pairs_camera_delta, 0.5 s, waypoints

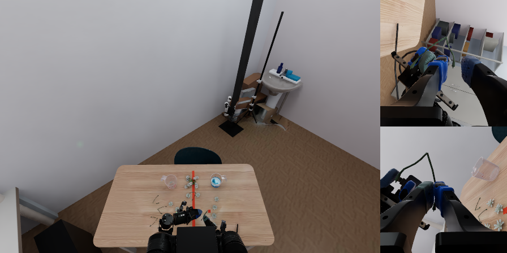R 86 525 932, -52 -71 47, 21 42 88, 3. L 52 484 905, 93 1 37, 23 -80 -55, 18. Camera 1249, -2 -69 -72

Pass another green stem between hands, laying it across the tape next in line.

R: rotation rx=+0.0 ry=+0.1 rz=+0.0 grip=-3 | L: position x=+26 y=+5 z=+1 rotation rx=-0.1 ry=+0.6 rz=+0.0 grip=-1
